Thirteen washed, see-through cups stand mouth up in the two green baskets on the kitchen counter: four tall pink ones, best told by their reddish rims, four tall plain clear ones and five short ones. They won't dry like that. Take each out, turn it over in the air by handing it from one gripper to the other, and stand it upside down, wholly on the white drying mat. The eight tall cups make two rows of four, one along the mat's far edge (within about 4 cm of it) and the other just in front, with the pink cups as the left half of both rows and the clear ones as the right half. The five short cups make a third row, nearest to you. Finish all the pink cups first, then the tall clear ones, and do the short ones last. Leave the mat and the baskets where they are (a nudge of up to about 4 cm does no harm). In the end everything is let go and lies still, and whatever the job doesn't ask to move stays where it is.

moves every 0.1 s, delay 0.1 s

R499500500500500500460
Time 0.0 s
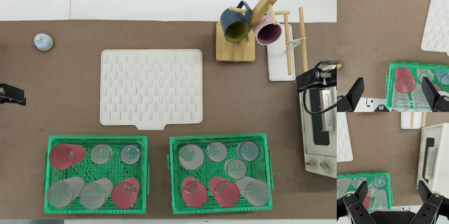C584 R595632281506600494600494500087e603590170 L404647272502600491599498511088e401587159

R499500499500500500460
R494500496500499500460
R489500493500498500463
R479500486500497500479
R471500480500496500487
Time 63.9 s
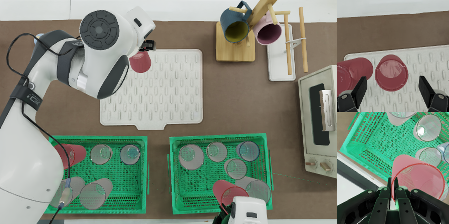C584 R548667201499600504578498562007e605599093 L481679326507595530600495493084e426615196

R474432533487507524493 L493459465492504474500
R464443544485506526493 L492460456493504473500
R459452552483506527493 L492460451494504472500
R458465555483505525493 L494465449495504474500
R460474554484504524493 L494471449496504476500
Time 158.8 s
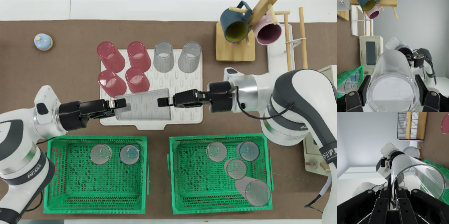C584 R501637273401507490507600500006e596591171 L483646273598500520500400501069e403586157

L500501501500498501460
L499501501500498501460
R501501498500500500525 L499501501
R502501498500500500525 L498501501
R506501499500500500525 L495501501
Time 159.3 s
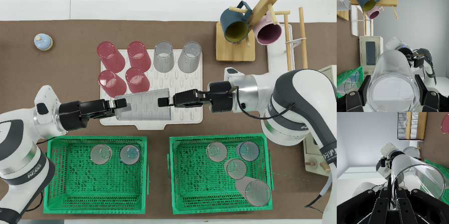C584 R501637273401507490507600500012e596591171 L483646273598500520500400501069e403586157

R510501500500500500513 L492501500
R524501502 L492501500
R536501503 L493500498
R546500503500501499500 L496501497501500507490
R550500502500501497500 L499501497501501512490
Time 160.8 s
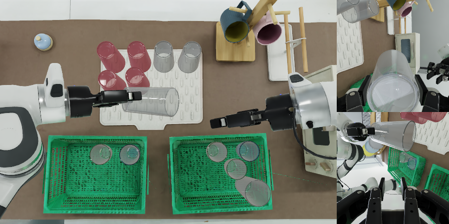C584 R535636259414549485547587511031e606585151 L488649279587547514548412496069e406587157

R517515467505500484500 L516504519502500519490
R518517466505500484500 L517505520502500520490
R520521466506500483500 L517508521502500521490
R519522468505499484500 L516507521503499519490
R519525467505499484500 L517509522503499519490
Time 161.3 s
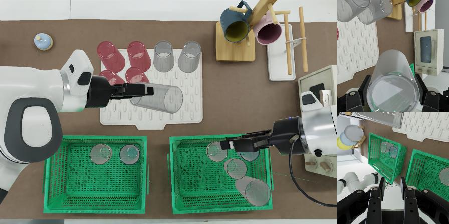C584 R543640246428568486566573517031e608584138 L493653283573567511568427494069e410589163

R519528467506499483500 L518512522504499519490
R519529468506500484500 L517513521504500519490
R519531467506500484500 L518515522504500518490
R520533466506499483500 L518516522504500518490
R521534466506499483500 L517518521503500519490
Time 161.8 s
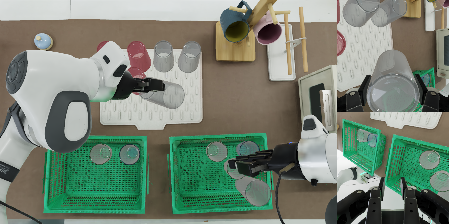C584 R551649234445583488580556523031e609586125 L499661288556582511583445490069e416593171

R521535466506499483500 L516519520503500519490
R521536467506499483500 L515519519503500519490
R522536467507499483500 L514520519503500519490
R516527477506499488500 L510511516503500514490
R516527477506499488500 L508511515504500514490
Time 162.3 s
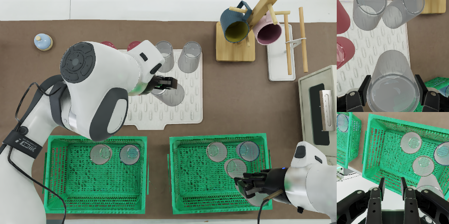C584 R558660222466594491589535528031e609589112 L504672292536593510593465487069e424600179

R519529475506499486500 L506513515504500516490
R520532474506499484500 L505515514504500518490
R521535472507498482500 L506518514504500520490
R521535472507498482500 L507520514505500520490
R518529478507498485500 L506515514505500517490
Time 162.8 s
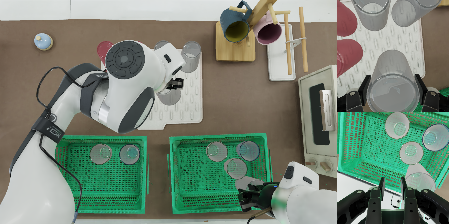C584 R564669212485599494594516531031e609594102 L506681294517598509598485484069e432607185

R517527482506499487500 L503513515505500512490
R515524486506499489500 L500509515505499509490
R513522489505499491500 L496505515505498507490
R511519492504499492500 L494502515504498505490
R509516494504499494500 L495499514504498504490
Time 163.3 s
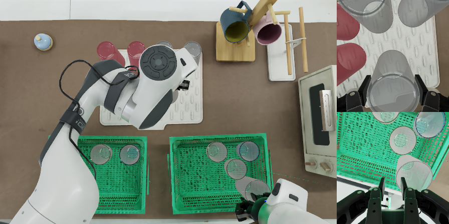C584 R569677204501600498594499533031e608599093 L507691296505599510598497482069e438614189

R507513496503499495500 L495497514504498503490
R506511498503499497500 L495496513504499502490
R505510500503499498500 L495494514504499502490
R504509501503499498500 L495494515504499502490
R503509501503499499500 L495493516504499502490
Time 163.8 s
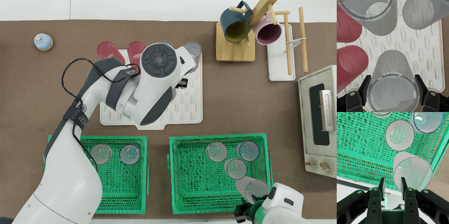C584 R571680203506600500594494534031e608601091 L506694298503599510599498483069e439617191

R502508501 L496493514504500502490
R502507501 L496492512504500502490
R502505501 L497491510504500502490
R501505501 L497490509504500502490
R501504501 L498489508504500502490
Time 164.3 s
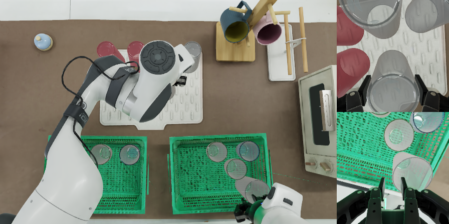C584 R571681203507600500594494534031e608601091 L505695300503599510599498484069e439618192

R501505501 L498489508504500502490
R501505501 L498489508504500502490
R501505501 L498489508504500502490
R501504501 L497490508504500502490
R501504501 L498491506503500501490
R501504500 L499494504
R501503500 L499496502
R501503500 L499497502
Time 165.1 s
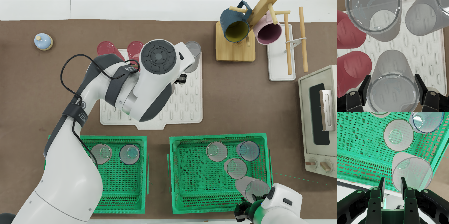C584 R571682203507600501594493534031e608601090 L505693302502599513599500483069e439618192

R501503501 L499497502
R500503501 L499497502
R500502500 L499497502
L499497502
L499497502
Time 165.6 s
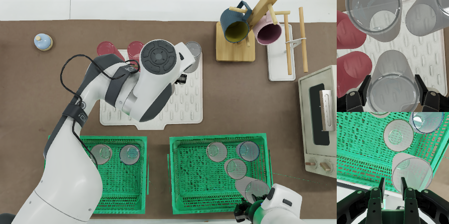C584 R571682203507600502594493534031e608602090 L505693302502599513599500483069e439618192

L499498501
hold
hold
hold
hold
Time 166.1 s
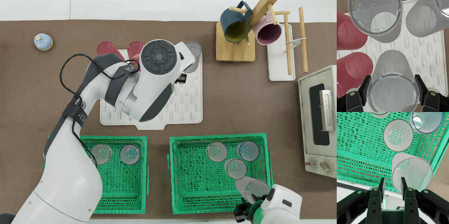C584 R571682203507600502594492534031e608602089 L504692302502599513598500483069e439618192

hold
hold
hold
R500511501 L502500499
R501521501 L503500498
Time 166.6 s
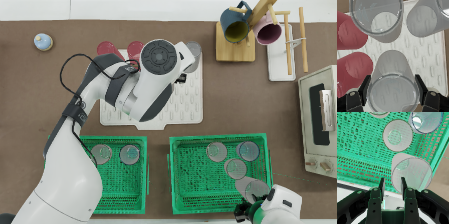C584 R572683203507600503594492534031e607602089 L504692302502599513599501483069e439618192

R501529500 L503502498
R500533500 L503504498
R499527500 L503506499
R497521500 L502508499
R495512500497499501468 L502509499
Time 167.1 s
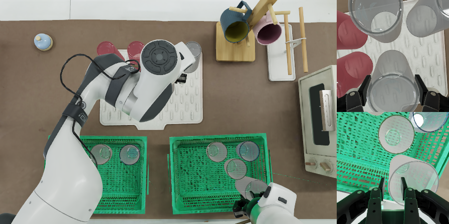C584 R573691203508600504594491534031e607602089 L504692302502599513599500484069e439618192

R494506500497499501468 L502509499
R493502500497499501470 L503506499501500500514
R493501501497499501487 L503504499501500499512
R494501501497499501495 L503502499501500499512
R494500501497499501495 L502501499501501499507
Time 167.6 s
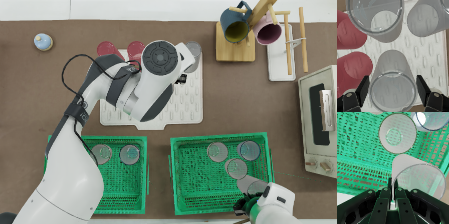C584 R574693203508600505594491534005e607602089 L505694302501599513599501484077e439619192

R494493501497500501495 L502497498
R494485501497500501495 L502493498
R494464501497500501495 L502481497
R494443500497500501495 L501470497
R494426501497500502495 L500461495499500498500
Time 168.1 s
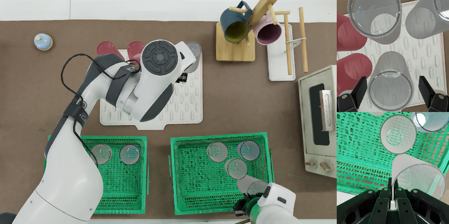C584 R573690203507600504594492534005e607602089 L505691303502599515599500484080e439618192

R497417503497500503495 L498457494499500497500
R495416509496500509495 L495456492499498489507
R492418514495501514495 L494457489499496482507
R482424525493502520495 L489459482498495476507
R470430533490503524495 L484461475498495472500
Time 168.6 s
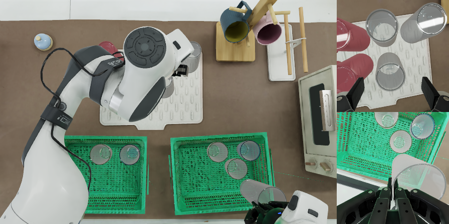C584 R569662204496600504594503533005e608602089 L505675304511598517599491487087e435613189

R464446538489502523495 L482467470498497474500
R464460542488501521495 L480472467499498477500
R464470542488501519495 L482477467500498479500
R473481533489500513495 L488486471500499485500
R472484533491500513495 L488488473500499484500
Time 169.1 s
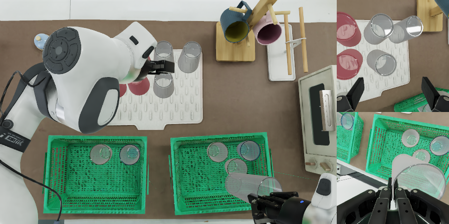C584 R558644215468595499591531529005e609595100 L499661300537591519593463493087e422599179

R468485534491500515495 L488486475500498482500
R465485536492501517495 L486484477501498481500
R463489540492501519495 L481484476502497480500
R461493543492501519495 L480483474502496480500
R462496543492501518495 L481485474502496480500
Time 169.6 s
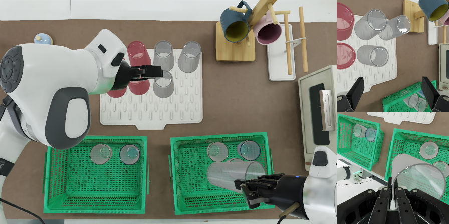C584 R548639225450586495583550525005e608589112 L495655295555581521583445496087e415592170

R462498544491500518495 L480487474502496480500
R460499544491500519495 L480489475502496480500
R462500543492500518495 L480491477503495481500
R461501544492501518495 L479493477503495481500
R460501544492501519495 L478494477503494481500
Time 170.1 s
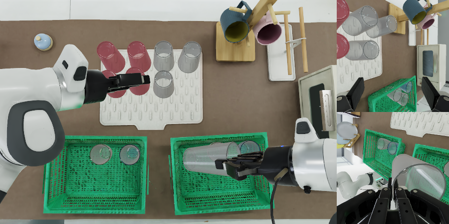C584 R536638237430571492569570520005e608586126 L489650289572565524567426499087e409588160

R461501542492501518495 L478495478503494482500
R461502543492500518495 L477496479503494481500
R459503545492500518495 L476497479503494480500
R460503544493500517495 L478497479502494481500
R459505545493500518495 L477497477502495480500
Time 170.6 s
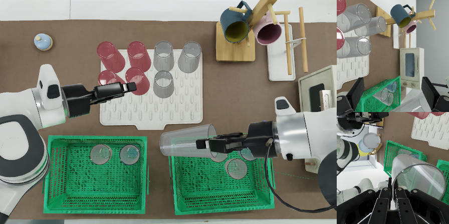C584 R524637249415551490550585514005e606584140 L483649284583546530548412501087e405586153

R458505545493501519495 L478494477502495478500
R462506541493500517495 L480494479503495480500
R465507538493500516495 L480494480503495481500
R467506534493499515495 L482493482503494482500
R470505529494499514495 L484492484503495483500
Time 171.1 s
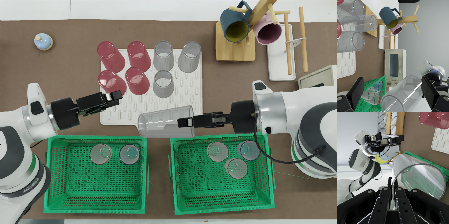C584 R513636261405530492530595508005e602585154 L478649278590526534527404503087e401585148

R475505522495498510495 L486492487503495487500
R478505519495497509495 L487492489503495488500
R479504516495497509495 L488491490503495488500
R480504515495497508495 L489492491503496489500
R481506515495497507495 L488493492503496490500
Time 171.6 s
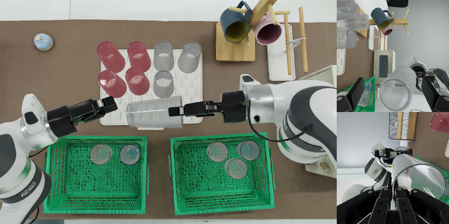C584 R508636267402518493518598505005e600587161 L475649275592513537513401503087e400585147

R482507513496497506495 L489492493503496491500
R481507512496497507495 L489492494503495491500
R481507512496497507495 L489492494503495491500
R482507511496496506495 L490492494503495492500
R483508509496496504495 L490492495503495494500
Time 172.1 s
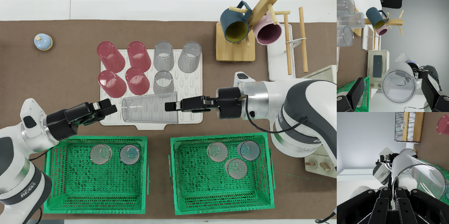C584 R505636270401511494511599503005e599588165 L474649274592506538505400503087e399585147

R485507508497496503495 L490492496503496495500
R486507507497497503495 L491491496503496495500
R486507506497497503495 L491491497503496496500
R487507505497496502495 L491492497503496496500
R487508505497496502495 L492492497503496496500
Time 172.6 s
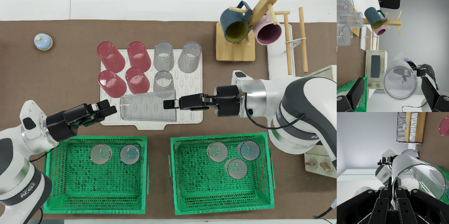C584 R505635271401509494509600503005e598589167 L474649273592504539503400503087e399585146

R487508504497496502495 L492492497503496496500
R487509505497496502495 L492492497503496497500
R487509505497496502495 L492493497503496497500
R487509505497496502495 L492493497503496497500
R487508505497497501495 L492493497503496497500
R487508505497497501495 L492493497503496497500
R489508505497497501495 L492493497503496497500
R491508505496497501495 L493494497503497497500
R492508505496498501495 L495495497502498498500
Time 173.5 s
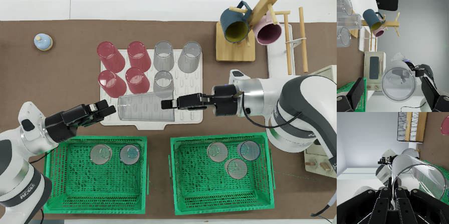C584 R503635271401509492508600503005e598589167 L473648273591502540502400502087e399585146

R492508504496498501495 L497497498
R493508504497498501495 L499498500
R493508504497498501495
R493508504497498501495
R493507504497498501495
R493508504497498501495
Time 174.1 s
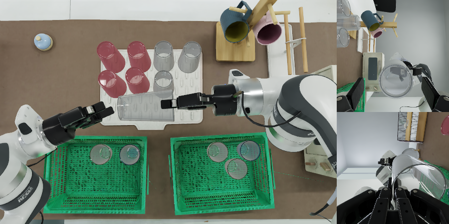C584 R503636271401508492508600503005e597589168 L472647272591501541501400500087e398584144

R493507504497498501495
R494506503497498500495
R495504503
R495504502
R496504502
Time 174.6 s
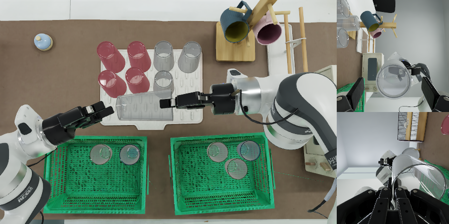C584 R502636272401508492507600502005e597590169 L471646273591500542500400500087e398584144

R496505502
R496505502
R496505502
R496505502
R496505502
R497503502
R499501501
hold
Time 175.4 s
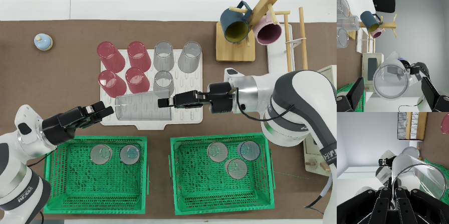C584 R501638272401507490507600501005e596591171 L471646273591500542500400500087e398584144

hold
R501499499
R501499498
R501499498
R501499498
R501499498
R501499498
R501499498
R501499498 L503502503500501500500
R501499498 L505502507500503500500
R501499498 L513502507
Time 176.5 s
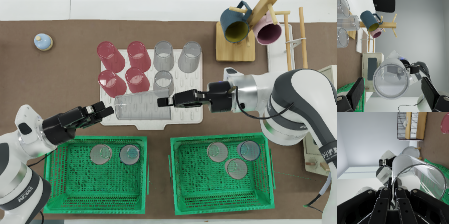C584 R501638273401507490507600500005e596591171 L472647272591500541500400500087e398584144

R501499498 L519502508
R501499498 L527501508
R501499498 L532500507
R501500498 L530500507
L524501507
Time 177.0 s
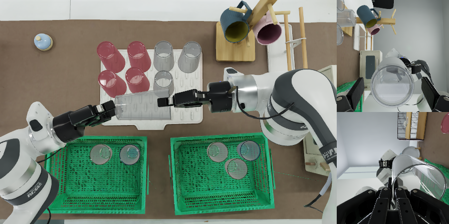C584 R501637273401507490507600500005e596591171 L479647273592498539498400500087e400585148

R501501499 L514501507499499502460
R501501499 L506501507499498502460
R501502499 L502500506499498502460
R501501498 L500501505500498502460
R500501498 L500501505500498502460
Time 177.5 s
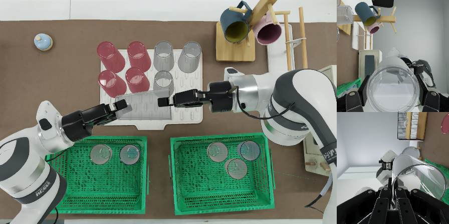C584 R501637273401507490507600500006e596591171 L483647273592498538498400500069e401585149

R500501498 L499501504500498502460
R501501498500500500526 L498501504
R502501498500500500526 L498501504
R506501499500500500525 L495501504
R510502500500501500513 L492500503
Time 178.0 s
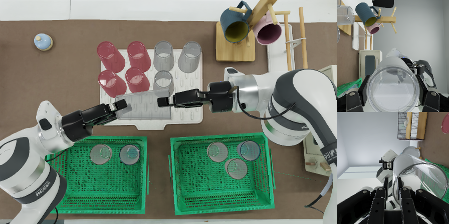C584 R501637273401507490507600500025e596591171 L483647274592498539498400500069e401585149

R524502501 L492499503
R536502501 L491499502
R546503500500500498500 L494499501500501506490
R551504499500500496500 L497499501501502510490
R549507495499501490500 L503499502503504517490
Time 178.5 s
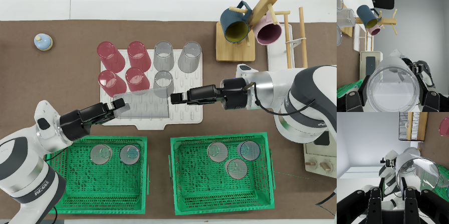C584 R511635275401507490507600501031e598590170 L482648274592500539500400500069e401585149

R545508491498502486500 L509496505505506523490
R539511485498504480500 L519494509505507526490
R536514480498505476500 L527492514505507527490
R534520477498506473500 L533493518505507528490
R533524475498506472500 L537496522505506528490
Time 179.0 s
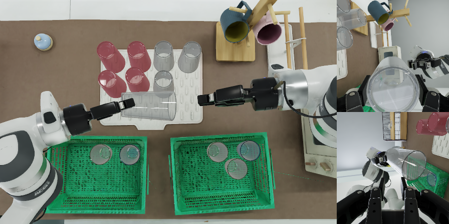C584 R527636273404527492527596498031e602588164 L487649275592523532527404491069e403585150

R533530474498506472500 L539499527505506528490
R532535474499507472500 L540501530506505528490
R530540474499506472500 L540502532506505527490
R530543474499506473500 L539502532507504526490
R522535480500504480500 L528499528506502518490
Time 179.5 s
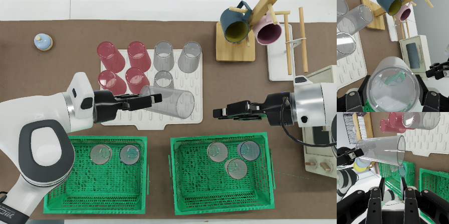C584 R539645265419559496559580492031e605585151 L501650280582553524557420480069e409587157

R523536481500504481500 L527501528506502517490
R525540482500504479500 L526505527506502519490
R523537484500504481500 L522503525505501517490
R523538482500504481500 L527504526506501516490
R526541481500504479500 L529508527507502517490
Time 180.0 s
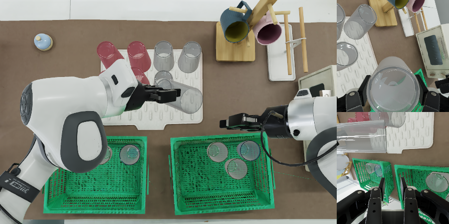C584 R547656260436577498576563487031e605584144 L511655285569570521572437471069e416591166

R524538482501503481500 L526508526507501516490
R525539481501503480500 L528512527507502517490
R527540480501503479500 L528516527507502518490
R525536482501503481500 L523514525506502516490
R526538482501503480500 L523518526506502517490
